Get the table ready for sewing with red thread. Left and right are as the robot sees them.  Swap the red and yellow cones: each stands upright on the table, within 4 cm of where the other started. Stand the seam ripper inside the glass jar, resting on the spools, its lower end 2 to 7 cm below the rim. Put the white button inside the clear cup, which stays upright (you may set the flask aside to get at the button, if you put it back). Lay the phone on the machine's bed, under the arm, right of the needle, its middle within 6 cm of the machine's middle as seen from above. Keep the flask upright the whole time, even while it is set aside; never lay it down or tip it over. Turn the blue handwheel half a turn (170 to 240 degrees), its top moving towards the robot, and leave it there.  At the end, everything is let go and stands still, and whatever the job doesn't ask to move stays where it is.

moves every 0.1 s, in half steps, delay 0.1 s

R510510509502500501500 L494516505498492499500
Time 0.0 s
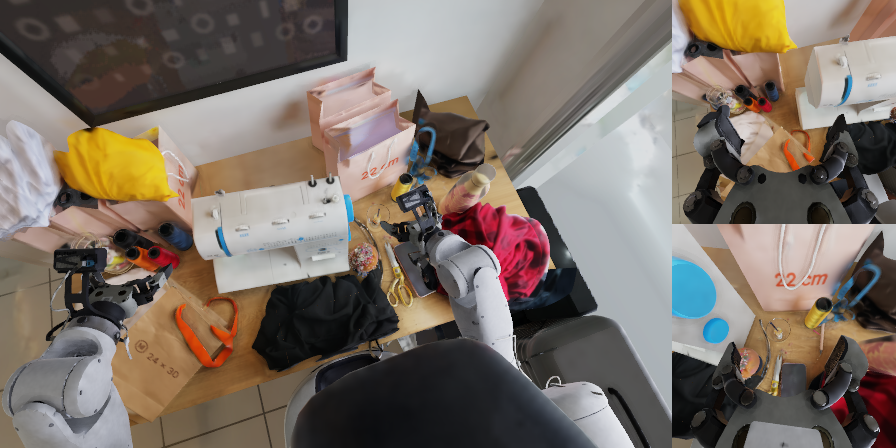C572 R539702326462557573589502545121e588699212 L401667285495559581600501505121e413677172

R520520518504500501500 L489530509498486499500
R536538527506500502500 L488550513497480497500e494492484
R543546536508500502500 L483564514495474494500e493490483
R539542529 L487556509492482498500
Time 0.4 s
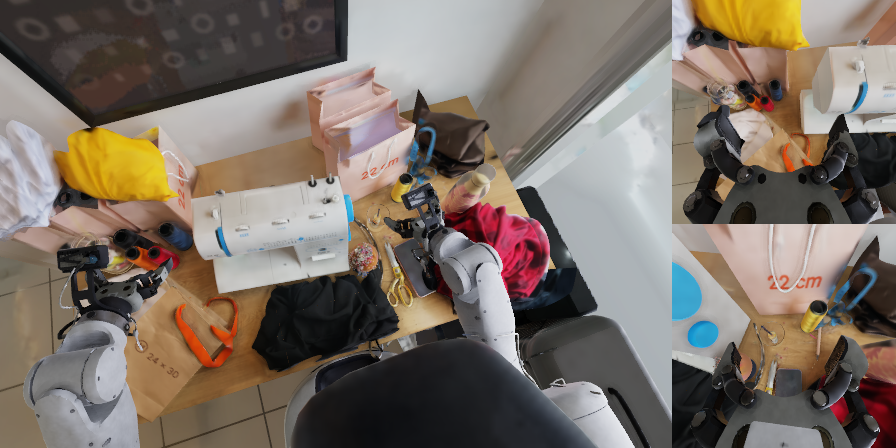C572 R544707331461552576589502545121e590698212 L397675287484560578598500521121e414678171

R537540530506500500460 L488554511494482498500
R536542540510500503460 L481556515497476497500
R537546536508502502469 L487556515495478496500
R526540537508500502485 L487556517495478496469e501504517
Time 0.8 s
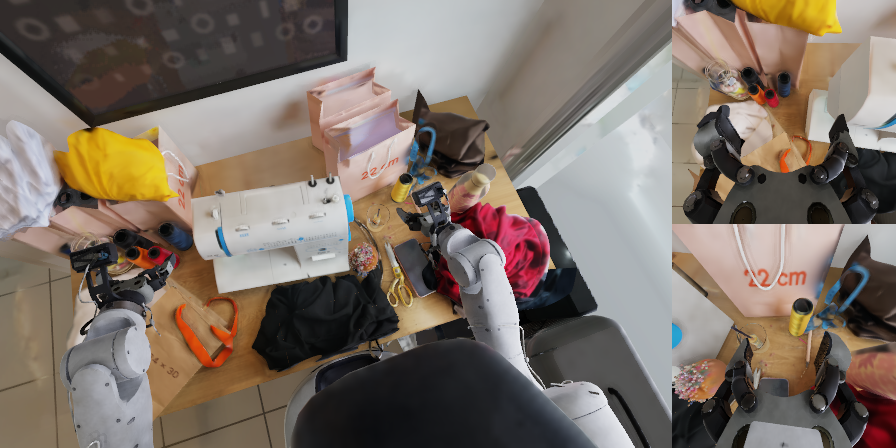C572 R550714337460548578589501545086e592698212 L393684289474563574594499534121e415679172

R518536543510500503493 L484562518495474496469e504506522
R514528536508500502500 L488554513494480498479
R505518525 L491554516495480496468
R499514523 L482560520497472497472
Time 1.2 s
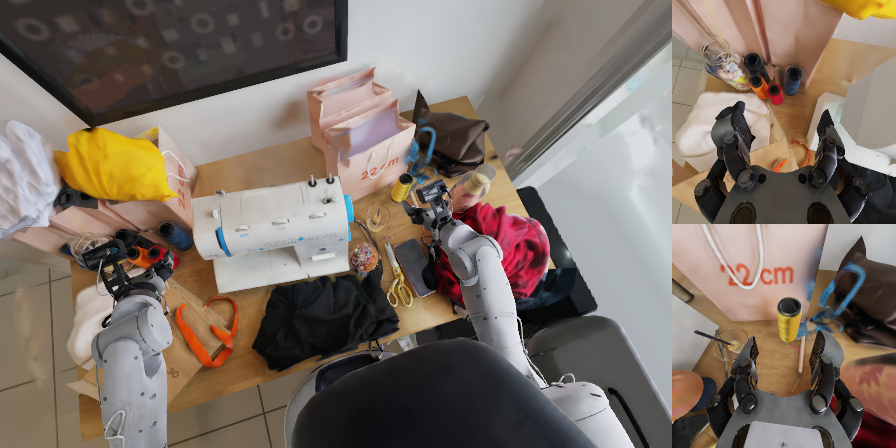C572 R553721344459543581589501545076e593698215 L390695292463566566587499550086e416680176

R497508518 L491552516497480497482
R497502510 L493552515495480496492
R499498504 L485554514497474497495
L493550515497480497500
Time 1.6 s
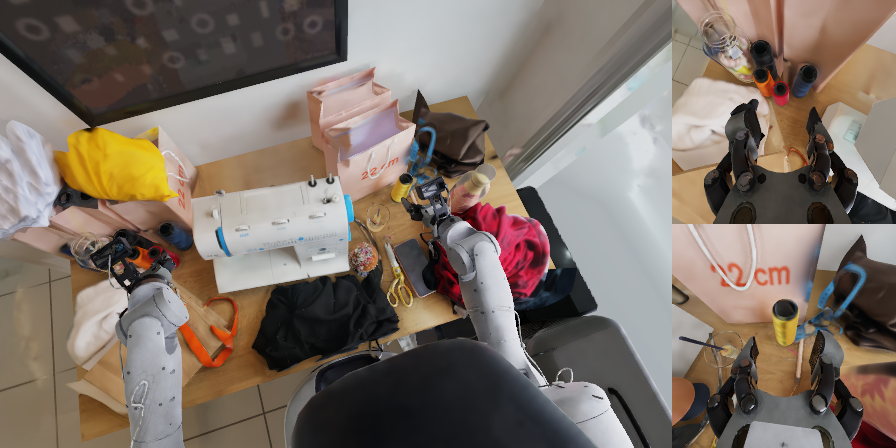C572 R553722347459543581590501545075e592698218 L386706295453568557576499564060e420683182

L494540513497484497500
L493532510496484499500
L495530509498486499500
L498524508499490498500e534516525
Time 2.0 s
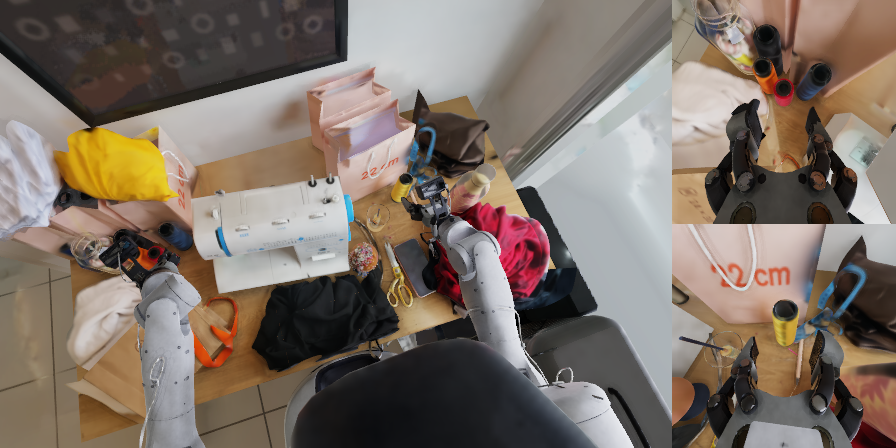C572 R553722347459542581589500545075e592698218 L384714297447570549568499574059e424685188

L499516504499494498500e536516519
L498512506501494498500
L494512505
L494512505
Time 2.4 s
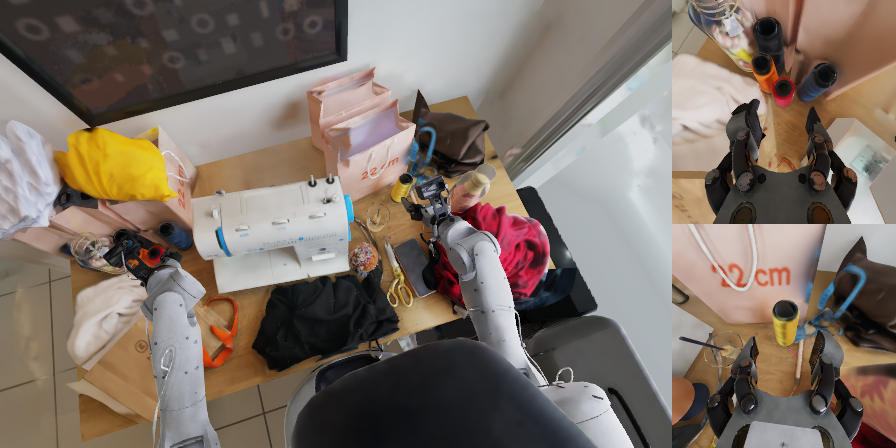C572 R553722347459542581589500545075e592698218 L384717298446570546564499577059e429687191

L494512505
L494510505498498499500e521508515
L496510505e525508516
L501506504
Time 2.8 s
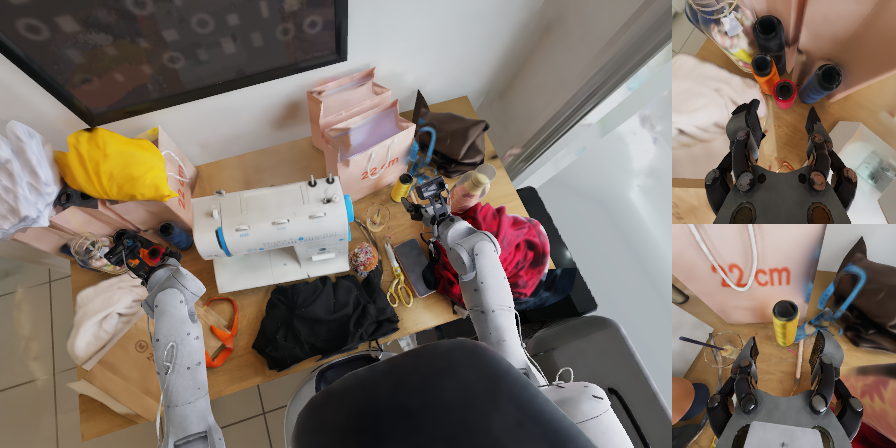C572 R553722347459542581589500545075e592698218 L383719299445570545564500577059e431688193

hold
hold
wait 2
R492508514 L489512507
R486514527 L481522515
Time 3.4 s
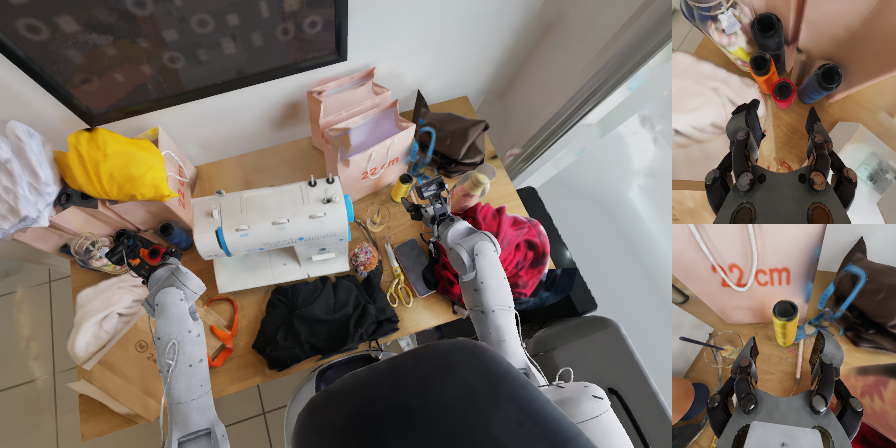C572 R552722347459542581589500545075e592698219 L382720299445570545563500577059e432688194

R483516535 L478528516
R484514533 L481526515
R486512527 L483522514
R487510521 L486518511502500499500
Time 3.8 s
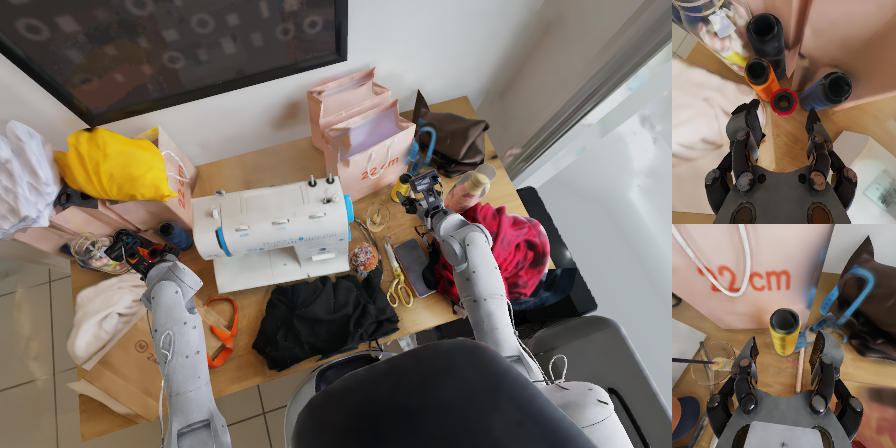C572 R550726353459543581589500545075e590698224 L378725302445570545563500577059e433688197

R490508518 L489512509
R495504511 L495510503
R495502509 L496506505
R495504509 L496508505
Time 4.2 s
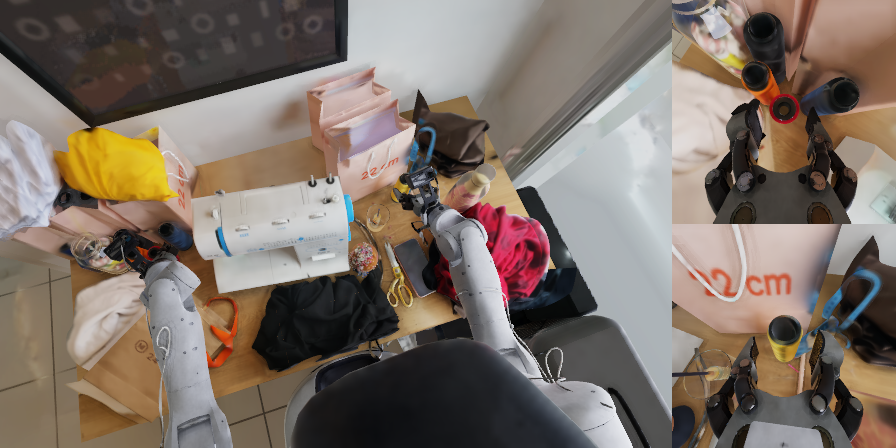C572 R548727356459543581589500546075e589697228 L376727304445570546563499577059e433688199

R495506511 L494508507
R495506511 L494508505
R493504510 L492508506
R496502507 L495506503
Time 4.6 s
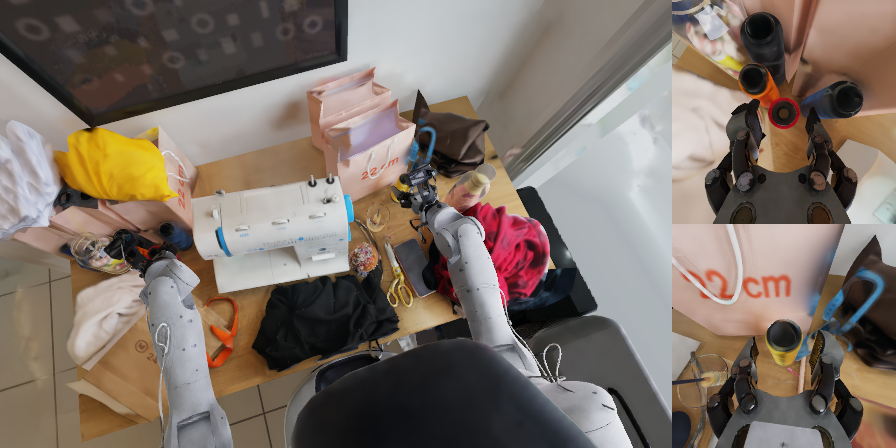C572 R547728358459543581589500546075e588697230 L375729305445570546563499577059e433687200

R497502503502502501460 L499502502500500500460
R500502500502502501460 L502500501500502500460
R501502498500502500460 L502500501500502500460
R502504499498502499460 L500502500500500500460
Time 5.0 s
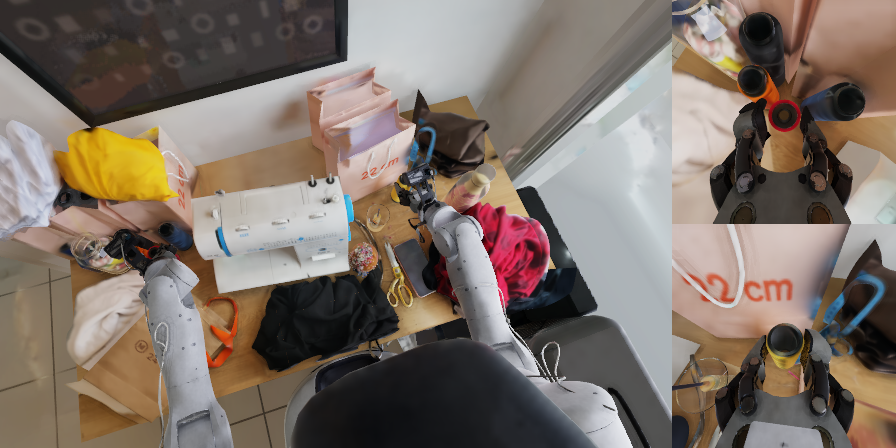C572 R547728359459541581589499546047e587697230 L375729305446570546564499577043e433687201

R502504499498502499460 L500502500500500500460
R501502498499502502460 L500500500500500500460
hold
hold
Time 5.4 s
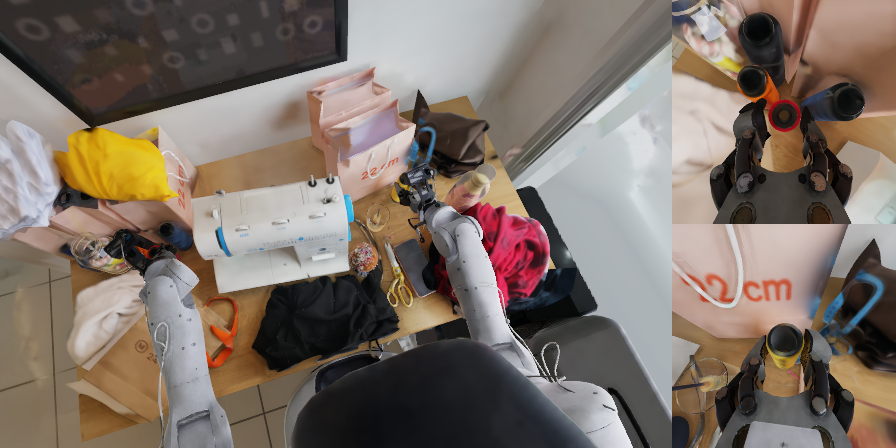C572 R547728359459541581589499545047e587697230 L375729305446570546564499577043e433687200

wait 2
R501478498 L501480498
R503456497 L501460498
R507414485502496499490 L506428493499502502490
R508388473502494499490 L514410488499506504490
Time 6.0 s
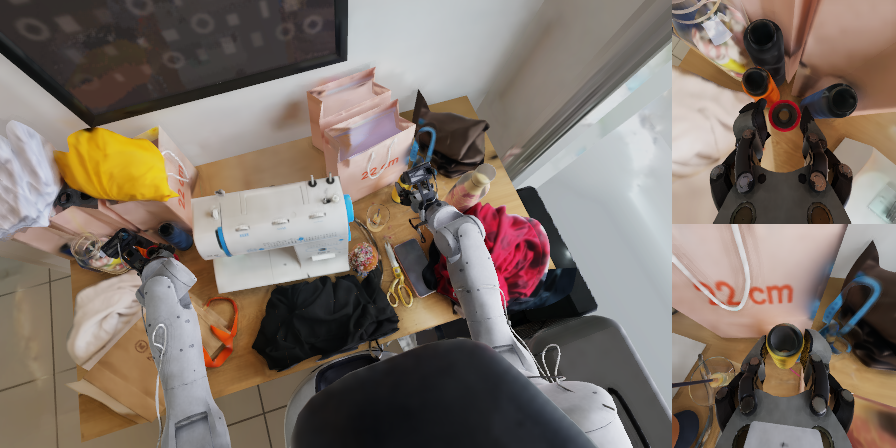C572 R547723357459543580589501545047e588697229 L375725304446571545564499577043e431687200

R499374468504492499490 L520396483500508506490
R486374469504490499490 L522398475498508506490
R473376471504490499490 L527396481500510506490
R467374478504492499490 L527396485502510509490
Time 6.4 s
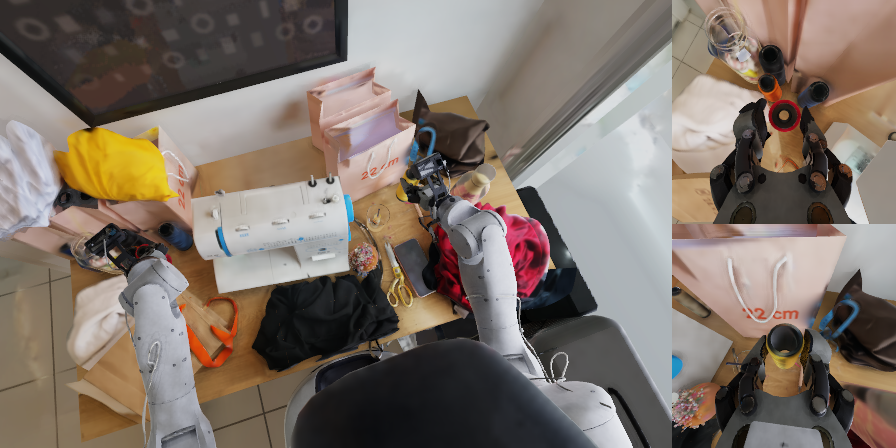C572 R545702350455544578587501550047e590697228 L380706300447571547568502573043e426685197

R460370482506494502490 L533396493502512509490
R453370484506492502490 L535392502502512509490
R446374484506492502490 L537392509503512509490e377394499
R446374484506492502490 L540392514504512507490e334328490
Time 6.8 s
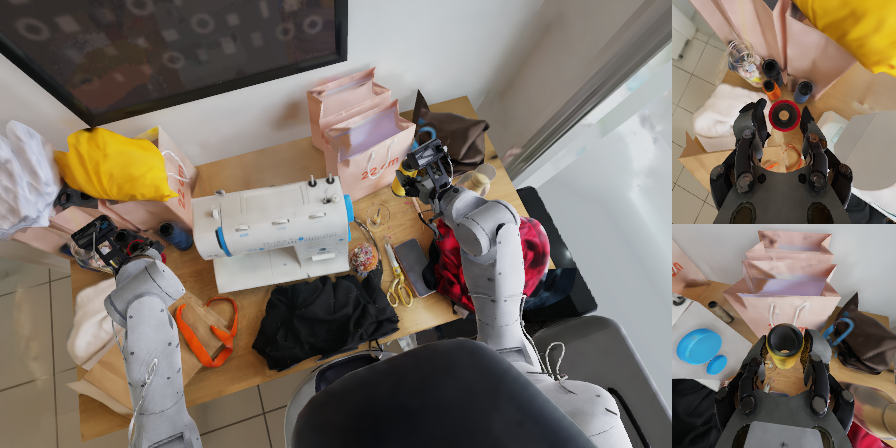C572 R538680345452545575584501554047e587696236 L388686299449569551573504568043e417678197

R441374482505492504490 L529394509499512516490
R440374484505492504490 L535394517502514515490
R432378484505492504490e490454589 L545398524503516511490
R428380482505492504490e498444591 L546398526504514507490
